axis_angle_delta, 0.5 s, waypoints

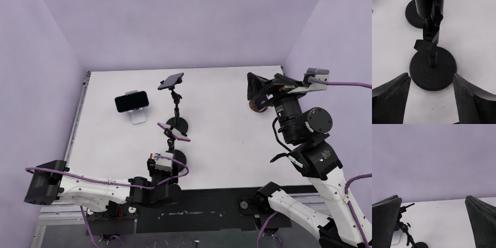R 245 -224 495, 96 14 26, 22 -93 -29, 87. L 144 73 129, 93 -23 -28, -24 -97 1, 56. Camera -185 7 963, 52 -1 -85, -3 -100 -1

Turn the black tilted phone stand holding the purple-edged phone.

right position: 0.0 0.0 0.0
left position: 0.6 -0.5 -2.9; rotation: 0.09 -0.70 0.71 5.4; gripper: 5.6
